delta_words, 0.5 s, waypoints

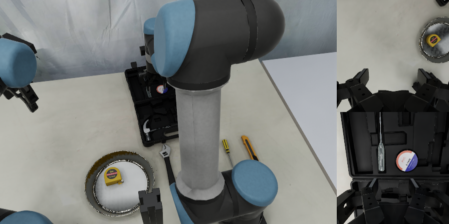R -42 795 736, -1 100 0, 96 1 28, 55. L -391 547 449, 0 100 -3, 87 -1 -49, 85. Camera 883, 0 80 61, 100 -1 0

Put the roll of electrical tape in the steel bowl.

R right 20 down 4 away 42 ccw 1 L right 0
